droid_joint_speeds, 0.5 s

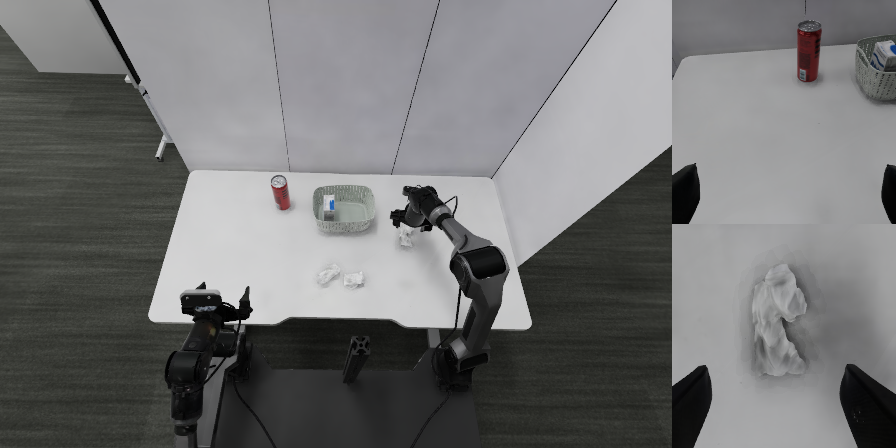R joints 19 111 -83 -9 57 31, 403 -203 110, 19 -6 -98, -16 -99 3, 71. L joints 3 -1 -30 -1 62 4, 109 301 261, 88 -2 -48, -4 -100 -4, 100. Camera -167 36 1069, 51 0 -86, 4 -100 2

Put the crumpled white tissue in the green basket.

[0.00, 0.01, -0.02, -0.01, 0.02, 0.01, 0.28, 0.00, 0.00, 0.00, 0.00, 0.00, 0.00, 0.00]
